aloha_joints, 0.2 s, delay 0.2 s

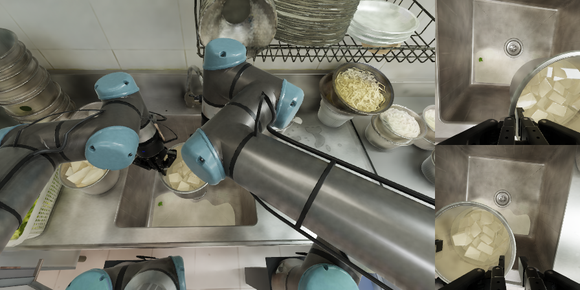R joints -41 -82 -112 -78 99 -137, 340 -8 227, -15 7 -99, 9 -99 -9, 24. L joints -82 -73 -126 -81 86 -176, 318 151 167, -17 -11 -98, 8 -99 9, 6. Camera 62 -10 746, 52 -2 -85, -2 -100 1
[-1.425, -1.281, -2.197, -1.414, 1.493, -3.065, 0.06, -0.721, -1.435, -1.953, -1.365, 1.735, -2.385, 0.27]

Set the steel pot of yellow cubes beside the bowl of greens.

[-1.426, -1.281, -2.197, -1.414, 1.493, -3.065, 0.00, -0.709, -1.445, -1.961, -1.346, 1.728, -2.373, 0.27]
